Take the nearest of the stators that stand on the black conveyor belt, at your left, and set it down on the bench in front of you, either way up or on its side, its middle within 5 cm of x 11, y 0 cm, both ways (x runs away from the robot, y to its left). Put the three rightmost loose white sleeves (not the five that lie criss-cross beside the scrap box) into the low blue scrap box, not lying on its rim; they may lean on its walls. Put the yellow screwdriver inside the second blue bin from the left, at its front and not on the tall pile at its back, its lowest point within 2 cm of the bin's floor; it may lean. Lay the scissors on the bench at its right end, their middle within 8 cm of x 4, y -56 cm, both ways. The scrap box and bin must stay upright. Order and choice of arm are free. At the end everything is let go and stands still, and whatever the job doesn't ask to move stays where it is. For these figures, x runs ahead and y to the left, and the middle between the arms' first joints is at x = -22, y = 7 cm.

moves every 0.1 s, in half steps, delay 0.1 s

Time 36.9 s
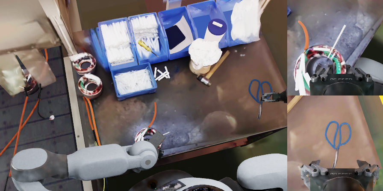C570 R641783344500599517600501493101e654646266 L514802298522595524576499435030e412705265

L504522510e511480520
L505516509e513466530
L503500512
L501498509
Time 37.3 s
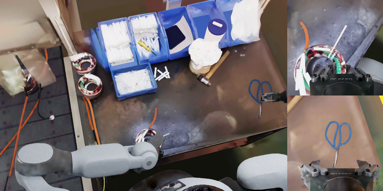C570 R641783344500599517600501493101e654646266 L514808298522595524576500434029e415703269

L500498504
L500498504
L500498504
L500498504
L500498504
L500498504
L500498504
L501498503
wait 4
L501498503501498498523
L501498503501498498523
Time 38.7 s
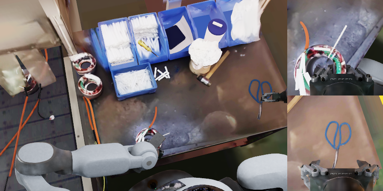C570 R641783344500599517600501493101e654646266 L515808299522594525576500435029e415702269

L500498500500500500521
L498504490499502502507
L498504490
L500504489
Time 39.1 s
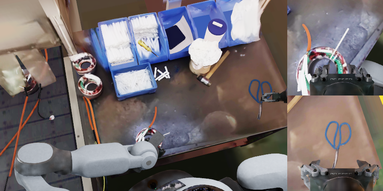C570 R641783344500599517600501493101e654646266 L515808301522594527576500435051e415702269

L498506488
L498506488
L495482485
L493460482
L490418478e483426504
L486394472e480402502
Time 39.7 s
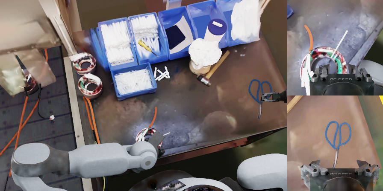C570 R641783344500599517600501493101e654646266 L514801299522594526577500436051e413697268

L485382474500504500540
L487382470497502501540
L490406476499502502540
L494432482502504501521e496416490
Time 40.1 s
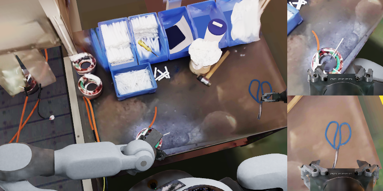C570 R641783344500599517600501493101e654646266 L511779296522594526577500436086e409680266

L494470484498504499509e502440496
L496494490
L495508487
L496506490
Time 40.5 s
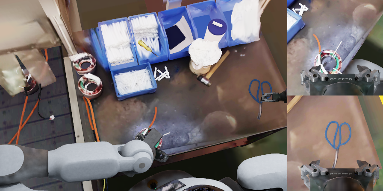C570 R641783344500599517600501493101e654646266 L510772295523594527576500435101e408670265

L496506490
L496506490
L496506490
L499504493
L500502496
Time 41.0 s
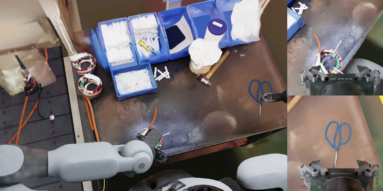C570 R641783344500599517600501493101e654646266 L510772294523594526576500435101e408670265

L500502496
hold
hold
hold
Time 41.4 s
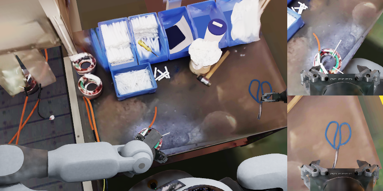C570 R641783344500599517600501493101e654646266 L510772294523594526576500435101e408670265

hold
hold
hold
hold
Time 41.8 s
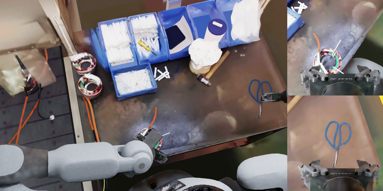C570 R641783344500599517600501493101e654646266 L510772294523594525576499435101e408670265

hold
hold
hold
hold
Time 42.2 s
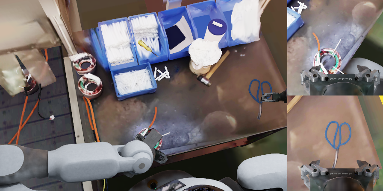C570 R641783344500599517600501493101e654646266 L510772294523594525576499435101e408670265

done
